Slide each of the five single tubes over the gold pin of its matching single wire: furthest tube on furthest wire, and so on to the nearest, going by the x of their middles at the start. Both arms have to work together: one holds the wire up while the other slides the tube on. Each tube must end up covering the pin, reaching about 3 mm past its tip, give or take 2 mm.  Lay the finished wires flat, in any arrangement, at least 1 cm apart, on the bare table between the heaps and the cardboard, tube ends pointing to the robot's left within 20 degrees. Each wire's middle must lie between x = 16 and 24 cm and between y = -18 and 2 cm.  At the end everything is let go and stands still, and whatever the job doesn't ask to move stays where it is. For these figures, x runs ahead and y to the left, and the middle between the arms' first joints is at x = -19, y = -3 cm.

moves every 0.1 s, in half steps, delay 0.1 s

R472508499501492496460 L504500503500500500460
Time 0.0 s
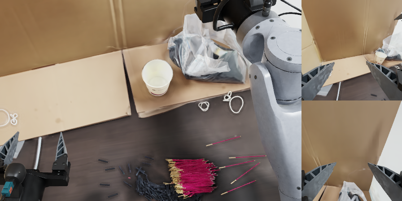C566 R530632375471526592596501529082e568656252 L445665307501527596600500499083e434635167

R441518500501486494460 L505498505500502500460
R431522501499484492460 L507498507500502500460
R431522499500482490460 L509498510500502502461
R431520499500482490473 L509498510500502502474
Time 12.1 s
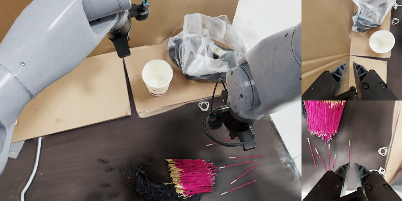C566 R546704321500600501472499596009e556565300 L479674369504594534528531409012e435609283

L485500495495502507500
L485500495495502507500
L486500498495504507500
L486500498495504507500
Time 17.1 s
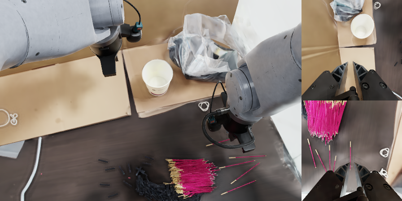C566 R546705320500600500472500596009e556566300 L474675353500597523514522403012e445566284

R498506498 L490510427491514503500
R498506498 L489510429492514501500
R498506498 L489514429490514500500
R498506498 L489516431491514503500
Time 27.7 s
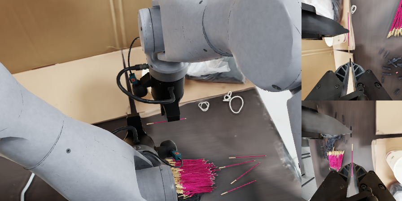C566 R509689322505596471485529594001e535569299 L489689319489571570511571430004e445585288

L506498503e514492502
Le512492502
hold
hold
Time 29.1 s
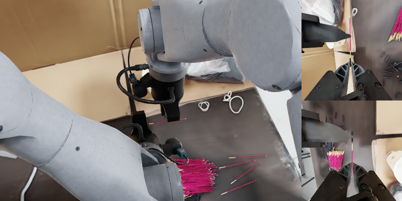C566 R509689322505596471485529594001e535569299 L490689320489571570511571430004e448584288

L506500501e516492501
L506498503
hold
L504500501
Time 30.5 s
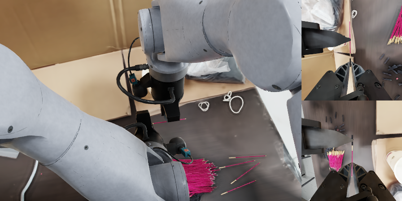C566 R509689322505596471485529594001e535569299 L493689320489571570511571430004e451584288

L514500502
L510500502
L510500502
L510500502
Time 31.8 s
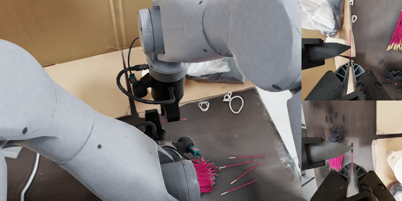C566 R509689322505596471485529594001e535569299 L497689321489571570511571430007e455584288

L500500500500500500505
hold
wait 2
L495494493
L492490487
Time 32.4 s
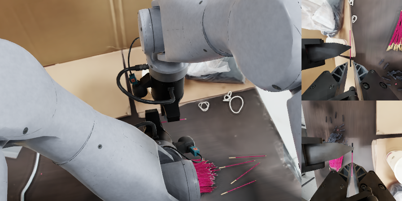C566 R509689322505596471485529594001e536569299 L496689320489571570511571430013e454583288

R520506512504500501500 L476490488
R541510521510500502500 L461494489
R551526533518502501500 L459498489492498499500
R546538540526502502500 L466502486484498497500
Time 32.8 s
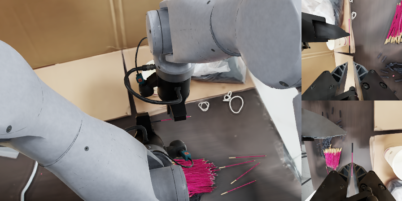C566 R514692327503598479484521596001e538569300 L491688317489573568512568428013e450581288

R536534528520500503500 L475498494486498498500
R528544517518500503500 L473500491484498497500
R521560522526502502500 L470502485480500497500
R517546505514502500500 L475500492488500498500e479474490
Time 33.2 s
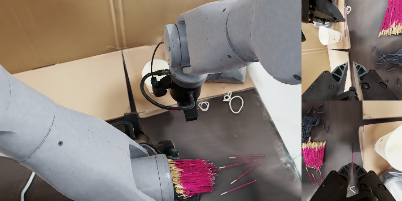C566 R518701334500600499484501599001e541571301 L486689314491582557514558419013e443576286

R513538494502500500500 L475500492486498498500e481476491
R508542503 L473506481478500496500
R508536499 L466506482478498496500
R506524499 L467510480476498498500
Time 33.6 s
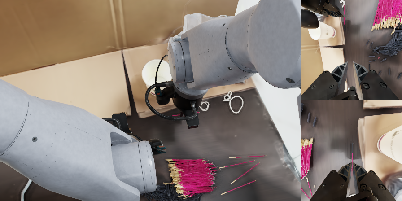C566 R520709334500600500484500599001e541576302 L481690311493589545515545412013e438571284

R504512501 L471514479476498498500
R504506501 L470514483478496496500
R504502501502500498514 L473518481478498496500
R504500501502500498509 L476520484478498496500
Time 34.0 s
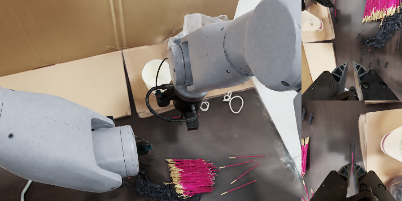C566 R520710334500600501484499599004e541577302 L476694305495596528517528405013e433569282

R509484493498500498505 L480526485476498496500
R513466492 L484528487476498496500
R533458483502502500500 L488530488478496496500
R551460472502504500500 L491528490482498497500
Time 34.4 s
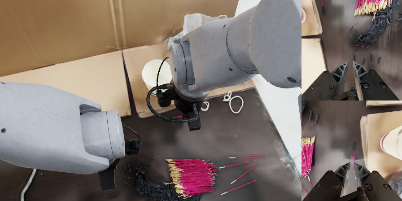C566 R522705332500600500484500599009e543573301 L473699301498599510519510402013e432570282

R552466470500506500500 L495526493486500498500
R552474470 L498522498490498498500
R559482465500506500500 L500522498492498499500
R563486462500506498500 L500522498494500499500
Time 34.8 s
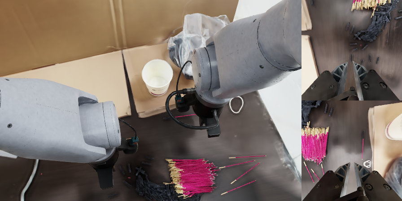C566 R533700325500600500487500599009e550564300 L472704300500600502520502402013e433574283

R561492462500506500500 L500518498
R561496460500506500500 L500514498
R563500460500506500500 L500510498
R559506459498506500500 L500506500
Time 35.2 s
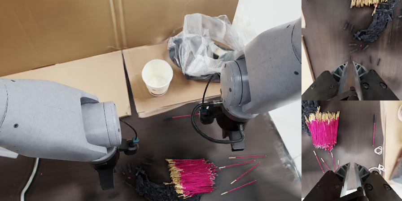C566 R545699317500600501490499600009e556561298 L472706300500600500520500402013e434576284

R555510462
R546510469500504500500
R530506479
R523510484
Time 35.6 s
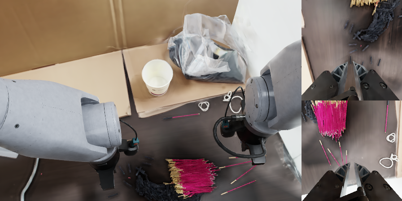C566 R554701311500600500493500600009e561561298 L472707300500600500520500402013e434576284

R520514487
R521516483498504500500
R517512485
R514510488
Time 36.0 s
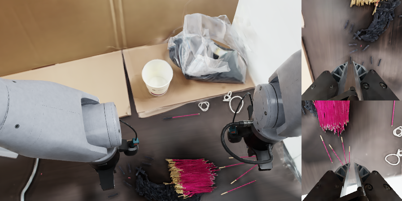C566 R557704309500600500494500600009e563562298 L472707300500600500519500402013e434576284

R510508491
R507510493
R505512495
R507514495
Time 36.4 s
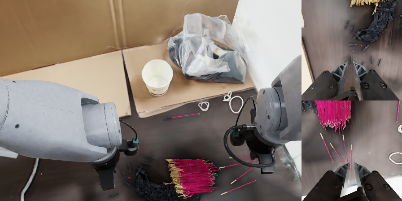C566 R558705308500600500494500600009e564564299 L472707300500600500519500402013e434576284

R507512495
R505508497
R502502498
hold
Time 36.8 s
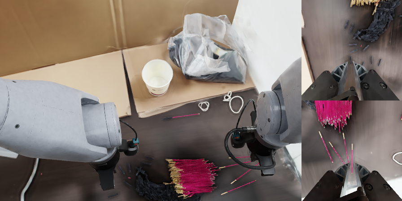C566 R559707308500600500494500600009e564565299 L472707300500600500519500402013e434576284

hold
R502506500 L500506500
R500512500500498498500 L500512498
R500516500 L501516496498498500500
R498510500 L498510498
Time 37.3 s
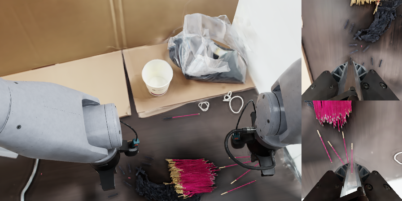C566 R559709308500600500494500600009e563567300 L473709300500600500520500402013e434578284

R498510500500498500500 L498510498
R498512502 L500512498
R498508500500498500491 L500510498500498500488
R498504500500498500491 L500504500500500500488
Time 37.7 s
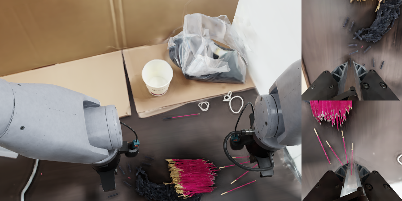C566 R559711308501600500493500600001e563568300 L473711300500600500520500402004e435579284

L498500498
hold
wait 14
R495474503 L502484502506500501498
R495448505 L501470504510500502498
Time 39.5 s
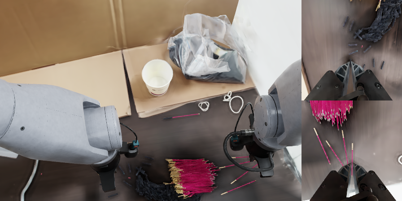C566 R559709308501600499493501600000e563566300 L472710300500600501520501402004e434578284

R494434521498498500500 L503466507514500502498
R492434533494498499500 L503468509518500503498
R489436541492498499500 L505472507518502503498
R470450546492496499500 L507474509518502503498
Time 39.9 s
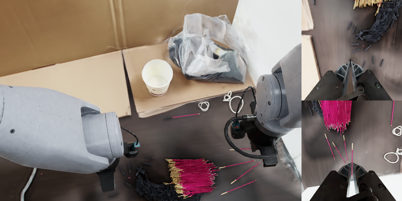C566 R558697311501600493492507599001e561558297 L472703302497599513520514403004e432574283

R451462551492496499500 L506474511520502503498
R445470548490496498500 L506476511518500503498
R441480537490494498500 L506478513518500503498
R433492523490494498500 L507478517518502503498
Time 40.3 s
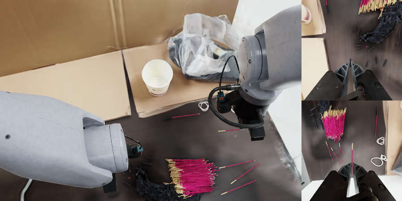C566 R547690320502599486489514598000e555557296 L473699305495596527519528406004e432572282

R428496516488496500500 L510478514518502503498
R427498512488496500500 L511480518520502503498
R427498510488496498500 L513484516518502503498
R426500506488494498500 L513486516518502503498
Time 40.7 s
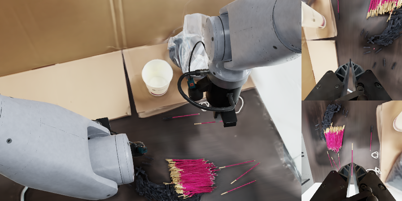C566 R533689322503597477487524596000e547562298 L474694309493591541517541411004e433572282

R424502504492496499500 L515486517518502503498
R425502500494496499500 L517488517520502503498
R436502497494496499500 L518492515518502503498
R440502498 L524494514518502503498
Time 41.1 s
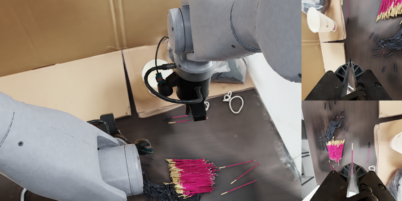C566 R519689323505596472485529595000e540566299 L477691313491584553515554417004e436575284

R444502497 L529492519522502504498
R462500496 L522496512516502503498
R474500496 L525500510516502503498
R478500496 L530496517520502503498
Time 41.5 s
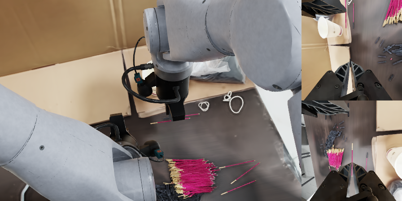C566 R511689323505596472485529595001e535569299 L481689317489575565513566426004e441579286

R481500495 L527500509514502502498
R492500497 L524502504506500501498
L522502504
L521500506
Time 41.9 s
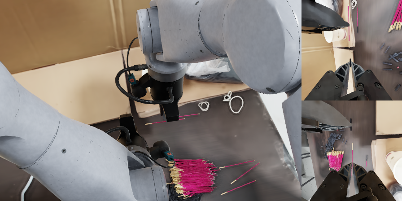C566 R508689322505596472485529595000e534569299 L485689319488571570512571430004e446582287

L517500505
L514500502
L514500502
L516500503
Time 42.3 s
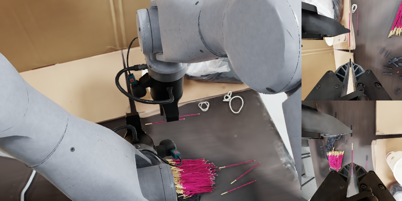C566 R508689322505596471485529594001e534569299 L488689319488571570512571430004e448583288

L516500503
L510500502
Le510494500
Le508494499
